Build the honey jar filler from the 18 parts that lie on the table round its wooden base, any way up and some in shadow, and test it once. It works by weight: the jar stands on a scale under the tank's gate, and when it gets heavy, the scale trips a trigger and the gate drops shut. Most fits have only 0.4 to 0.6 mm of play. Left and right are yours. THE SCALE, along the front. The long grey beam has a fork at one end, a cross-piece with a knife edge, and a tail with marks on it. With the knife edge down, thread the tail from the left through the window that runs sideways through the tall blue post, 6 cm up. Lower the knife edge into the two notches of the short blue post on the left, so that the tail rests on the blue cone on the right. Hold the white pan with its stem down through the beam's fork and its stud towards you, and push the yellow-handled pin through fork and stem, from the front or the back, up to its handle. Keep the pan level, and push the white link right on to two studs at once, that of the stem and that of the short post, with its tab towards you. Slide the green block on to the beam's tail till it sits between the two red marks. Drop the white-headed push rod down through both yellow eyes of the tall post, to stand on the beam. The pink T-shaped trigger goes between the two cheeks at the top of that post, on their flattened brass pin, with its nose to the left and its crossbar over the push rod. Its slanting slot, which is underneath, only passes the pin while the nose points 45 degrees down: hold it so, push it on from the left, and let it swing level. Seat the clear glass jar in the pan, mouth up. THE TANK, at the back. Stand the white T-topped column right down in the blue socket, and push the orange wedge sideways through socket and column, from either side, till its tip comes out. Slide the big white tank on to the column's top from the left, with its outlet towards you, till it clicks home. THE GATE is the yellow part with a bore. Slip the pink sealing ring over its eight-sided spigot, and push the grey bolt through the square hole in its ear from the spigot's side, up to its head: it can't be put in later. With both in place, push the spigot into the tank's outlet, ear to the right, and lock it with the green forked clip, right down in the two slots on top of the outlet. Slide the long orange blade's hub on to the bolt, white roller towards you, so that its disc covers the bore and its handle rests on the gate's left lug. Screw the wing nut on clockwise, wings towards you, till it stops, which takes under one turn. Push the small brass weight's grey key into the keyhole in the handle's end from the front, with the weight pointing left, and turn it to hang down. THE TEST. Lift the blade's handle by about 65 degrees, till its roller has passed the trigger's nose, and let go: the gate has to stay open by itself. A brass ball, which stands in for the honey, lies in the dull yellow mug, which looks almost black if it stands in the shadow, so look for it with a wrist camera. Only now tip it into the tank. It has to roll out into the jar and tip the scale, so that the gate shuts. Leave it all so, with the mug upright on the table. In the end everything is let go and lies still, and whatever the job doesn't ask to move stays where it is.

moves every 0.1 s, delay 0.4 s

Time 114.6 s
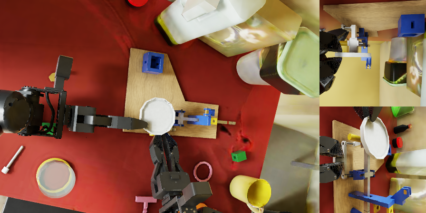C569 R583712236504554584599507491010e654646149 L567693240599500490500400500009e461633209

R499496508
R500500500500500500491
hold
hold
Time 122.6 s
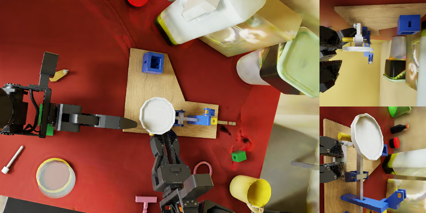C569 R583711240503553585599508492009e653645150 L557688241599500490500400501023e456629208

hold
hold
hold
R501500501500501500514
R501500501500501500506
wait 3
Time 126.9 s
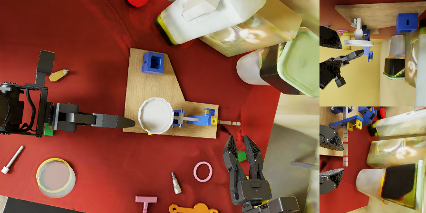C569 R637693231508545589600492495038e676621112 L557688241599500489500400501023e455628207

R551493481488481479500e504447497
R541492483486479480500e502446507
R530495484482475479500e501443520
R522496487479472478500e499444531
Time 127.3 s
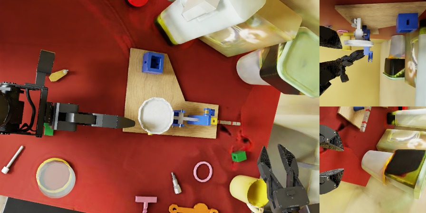C569 R661693223504552585593466517038e679603104 L557688241599500489500400501023e455628207

R511496493480473481500e496453538
R500499497480474483500e493462542
R492502500479474484500e491469547
R483504503480475486500e489477550
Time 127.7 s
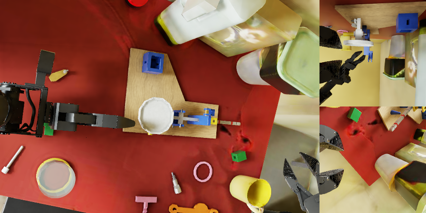C569 R674690216495571570569452554038e680584109 L557688241599500489500400501023e455628207

R476506504481475488500e487484551
R470509504482476490500e486491550
R467510505483478491500e485497549
R464511505485479493500e484501545
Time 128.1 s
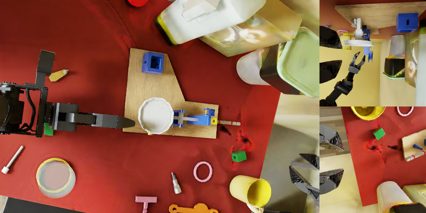C569 R671691214492592540529464589038e676569129 L557688241599500489500400501023e455628207

R463510505487481494500e484505541
R465510503489484495500e486507535
R467509502491487497500e487508529
R472508501493489498500e489508523
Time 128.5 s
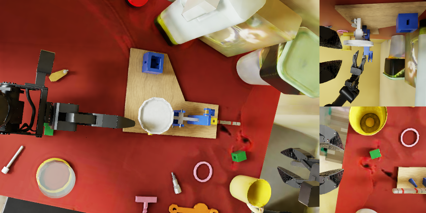C569 R658695215495599514497485599038e670567146 L557688241599500489500400501023e455628207

R480506502495492498500e492506517
R487503502497496499500e495504510
R494501502e498502504
R498500501
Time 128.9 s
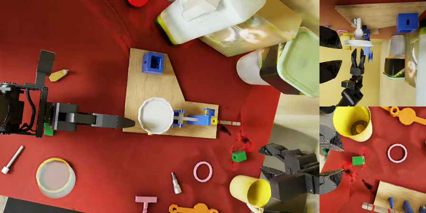C569 R647698215499600502479498598038e665569157 L557688241599500489500400501023e455628207

hold
hold
hold
R500506501
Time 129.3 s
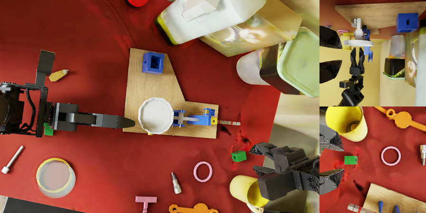C569 R644699215499600500477500597038e664570160 L557688241599500489500400501023e455628207

R500512501
R500516500
R499515500
R500515501
R500512501
R500513501
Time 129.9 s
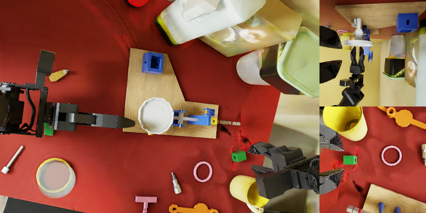C569 R645703215499600500477500597038e664572162 L557688241599500489500400501023e455628207

R499514501
R499515501
R499512500
R500508501
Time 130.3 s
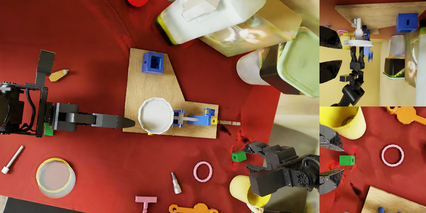C569 R645708215499600500477500597038e663575164 L557688241599500489500400501023e455628207

R500506501
R499504502501499500462
R499502501501499500462
R499500501500500500471
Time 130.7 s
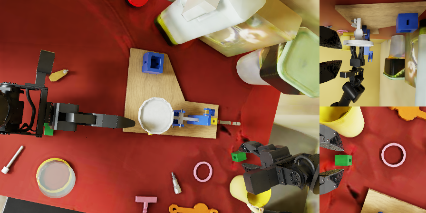C569 R645713215499600499477500597038e663578165 L557688241599500489500400501023e455628207

R499500500500500500476
R499500500500500500476
R499500500500500500476
R499494500
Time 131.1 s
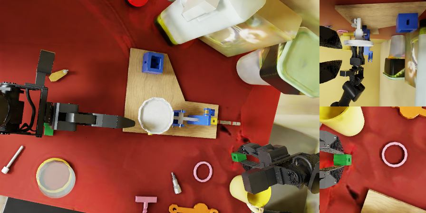C569 R645713215500600500476500597024e663579166 L557688241599500489500400501023e455628207

R500489500
R501472501
R502459501
R503471501
R504490499
R504501495
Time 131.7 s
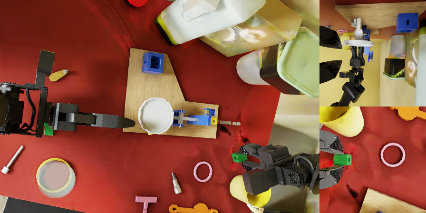C569 R644706215499600500476500597024e663575164 L557688241599500489500400501023e455628207

R504501497
R504501497
R504501497
R503500498
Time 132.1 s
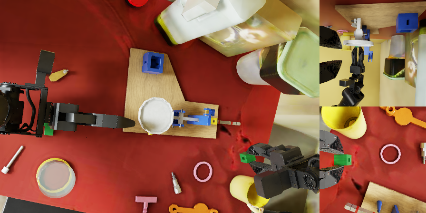C569 R644701216499600501476499597024e664571161 L557688241599500489500400501023e455628207

hold
hold
hold
hold
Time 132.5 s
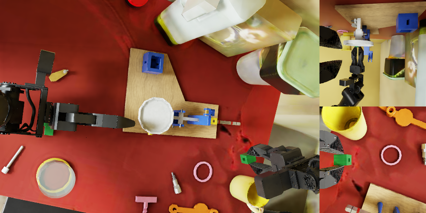C569 R644701215500600500476500597024e663571162 L557688241599500489500400501023e455628207

R502499508500503499490e497501505
R506496528501510496490e488503517
R503492551502517494490e476506531
R489489561502520495490e468509538
R478491553502519498490e468511534
R476495535501512501490e477509523
R485498516501504501490e489505510
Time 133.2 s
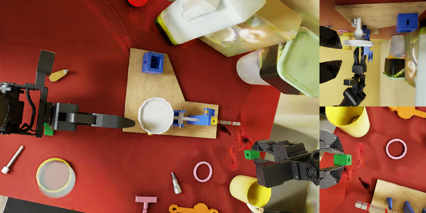C569 R647700226506600499496501600024e658573168 L557688241599500489500400501023e455628207

R494499506
R495499503
R495499503
R495499503
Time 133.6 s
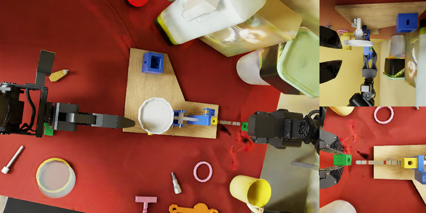C569 R642698237507600499511500599024e651575176 L557688241599500489500400501023e455628207

R496500502
R497500501
hold
hold
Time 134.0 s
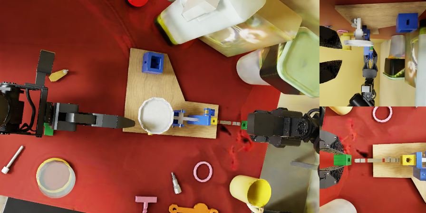C569 R642698238506600500511500599024e651575176 L557688241599500489500400501023e455628207

hold
hold
R499499501
R498499501
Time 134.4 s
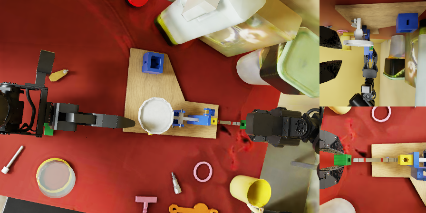C569 R641698238506600500510499599024e650575177 L557688241599500489500400501023e455628207

R498499501499500499490
R498499500
R498499501
R499499500
hold
R499500500
R498500500
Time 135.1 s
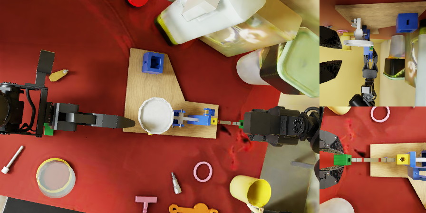C569 R640697238507600499510500599024e649575177 L557688241599500489500400501023e455628207

R498500500
R498500500
hold
R498500500
R498500500
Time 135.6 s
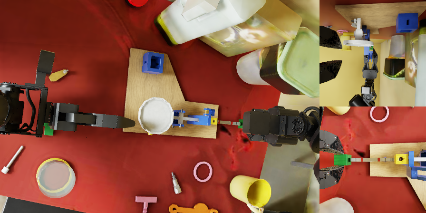C569 R639697238507600499510500599024e649575177 L557688241599500489500400501023e455628207

R498501500
R498501500
R498501500
R498500500
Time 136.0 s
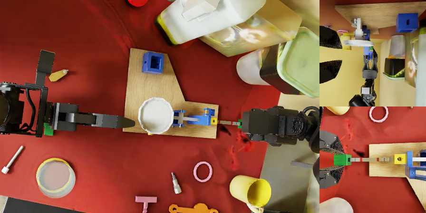C569 R639697239507600499510500599024e649575178 L557688241599500489500400501023e455628207

R497500500
R496500500
R496500501
R496500501
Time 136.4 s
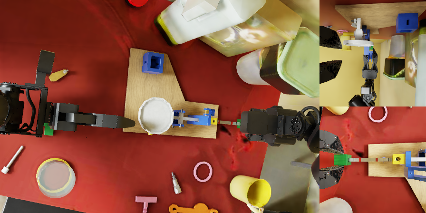C569 R638697239507600499510500599024e648575178 L557688241599500489500400501023e455628207

R496500501
R500500500
hold
hold
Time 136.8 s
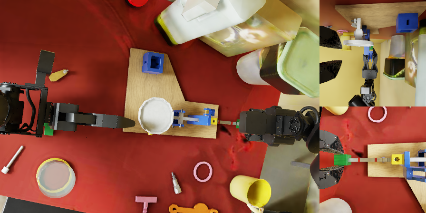C569 R638698238507600499510500599024e648575178 L557688241599500489500400501023e455628207

hold
hold
R499500500
R498499500
R498499501
R497499501
R500500500
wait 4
R501500500
R502500500
R503500500
R504500500
R505499500
R505499499
R505500500
R504500500
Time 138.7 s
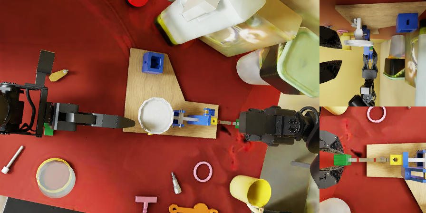C569 R637698239507600499510500600024e649575178 L557688241599500489500400501023e455628207

R504499500
R504500500
R504500500
R504499500
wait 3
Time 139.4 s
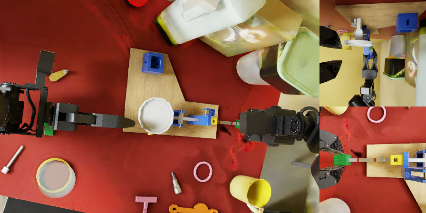C569 R638698238507600499510500599024e649575178 L557688241599500489500400501023e455628207

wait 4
R499501498
R499502498500499499490
R499501499
R498500500
R497500501
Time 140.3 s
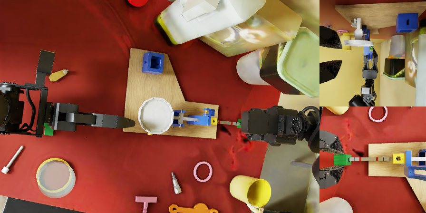C569 R639697238507600499510500599024e649575178 L557688241599500489500400501023e455628207

R496500501
R496500501
R495500501
R494500502
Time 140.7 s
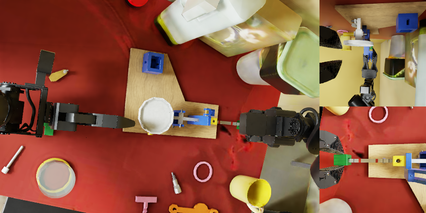C569 R638698238508600499510500600024e648575178 L557688241599500489500400501023e455628207

R494500502
R493500502
R494499502
R494499502e503503499
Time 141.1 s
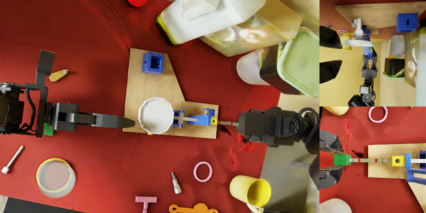C569 R638698238509600499510500600024e648575178 L557688241599500489500400501023e455628207

R494499502e503503499
R494500501
R497499501
R498499501
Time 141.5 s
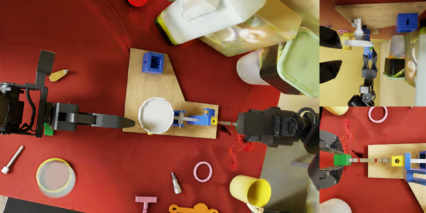C569 R638698238509600499510500600024e648575178 L557688241599500489500400501023e455628207

hold
hold
hold
R499501500
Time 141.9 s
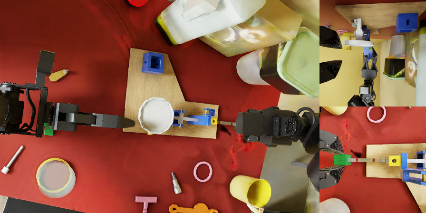C569 R637698238508600499509500600024e648576178 L557688241599500489500400501023e455628207

R498501500
R497501500500500501490
R497501501
R497501501
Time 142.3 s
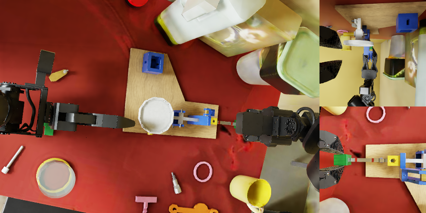C569 R636698238508600499510500600024e648576178 L557688241599500489500400501023e455628207

R497501501500500501490
R497501501
R497501501500500501490
R497501501
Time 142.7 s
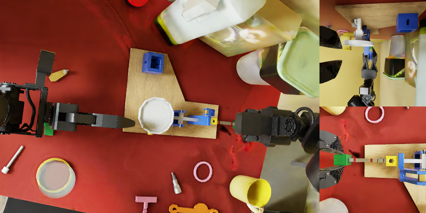C569 R636698238507600499509500600024e648576178 L557688241599500489500400501023e455628207

R497501501501500502490
R497501501
R498501500
R497501500
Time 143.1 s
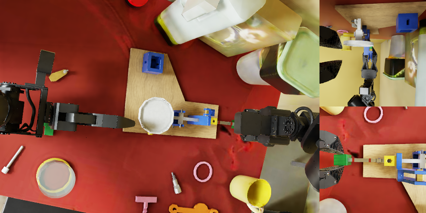C569 R635699238506600499509500600024e649576178 L557688241599500489500400501023e455628207

R497501500
R497502501
R496502501500500501490
R496501501e503504499
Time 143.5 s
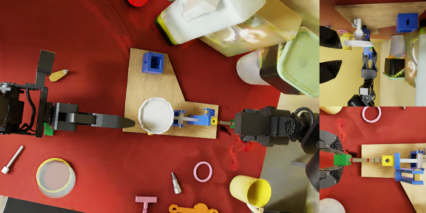C569 R634699239505600500509500600024e649577178 L557688241599500489500400501023e455628207

R497501501
R497501500500500501490
R497501500
R497501500500500501490
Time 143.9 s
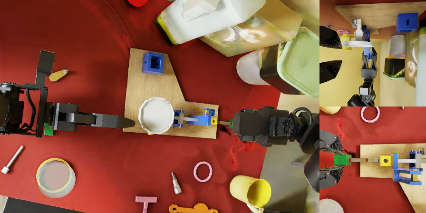C569 R633699239504600500510500600024e649577178 L557688241599500489500400501023e455628207

R497501500
R497501501500500502490
R497501501
R498501500
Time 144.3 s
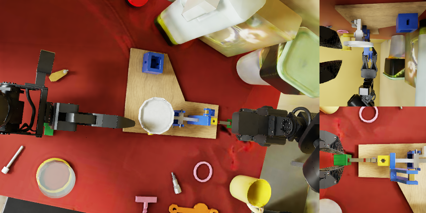C569 R632700239503600500509500600024e650578178 L557688241599500489500400501023e455628207

R498501500
R497501501
R497502501500500501490
R496502501
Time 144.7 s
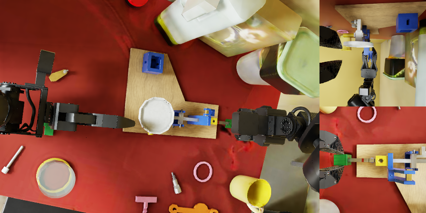C569 R631700239502600500509500600024e650579178 L557688241599500489500400501023e455628207

R497501501
R496501501500500501490
R496501501
R496501501
R496501501501500501490
